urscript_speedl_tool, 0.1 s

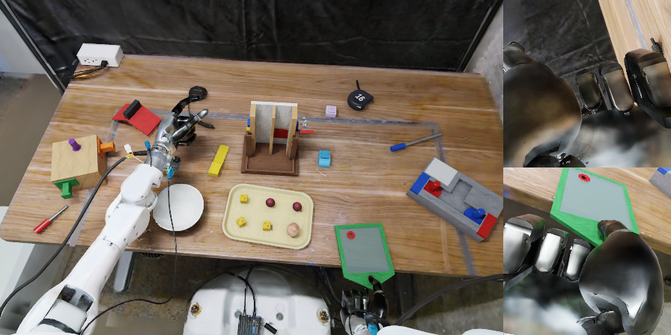R 301 898 212, 37 12 92, 36 -93 -2, 5, tips 9 -150 236, 7 -162 236, 13 -139 144, 30 -147 139, 45 -146 122. L -134 742 632, 89 -16 43, -30 49 82, 95, tips -53 107 239, -57 218 239, -17 145 149, 0 151 138, 18 158 128. Camera 900, 0 86 52, 100 0 0

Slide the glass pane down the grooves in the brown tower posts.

speedl(in_tool([0.071, 0.023, -0.009, -0.05, -0.48, 0.62]), a=5) # right
rq_move(255) # right
set_thumb([0.000, 0.000, 0.000]) # right
set_index([0.000, 0.000, 0.000]) # right
set_middle([0.000, 0.000, 0.000]) # right
set_ring([0.000, 0.000, 0.000]) # right
set_little([0.000, 0.000, 0.000]) # right
speedl(in_tool([0.000, 0.000, 0.000, 0.00, 0.00, 0.00]), a=5) # left
rq_move(0) # left
set_thumb([0.000, 0.000, 0.000]) # left
set_index([0.000, 0.000, 0.000]) # left
set_middle([0.000, 0.000, 0.000]) # left
set_ring([0.000, 0.000, 0.000]) # left
set_little([0.000, 0.000, 0.000]) # left
